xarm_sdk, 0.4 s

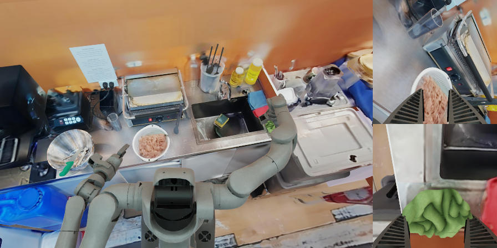R 558 -637 212, 9 -36 -93, 97 24 0, 99. L 306 286 373, 79 -20 -57, 43 -47 77, 42. Camera -161 -30 1450, 51 -1 -86, 1 -100 2
right.set_servo_cartesian([558.4, -637.1, 212.4, 179.7, 21.5, 103.8])
right.set_gripper_position(704)
left.set_servo_cartesian([306.1, 286.4, 372.7, 126.7, -16.7, 63.5])
left.set_gripper_position(298)

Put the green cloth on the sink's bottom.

right.set_servo_cartesian([558.1, -639.1, 208.3, 179.8, 21.5, 103.8])
right.set_gripper_position(672)
left.set_servo_cartesian([306.2, 286.4, 373.0, 126.6, -16.7, 63.5])
left.set_gripper_position(311)
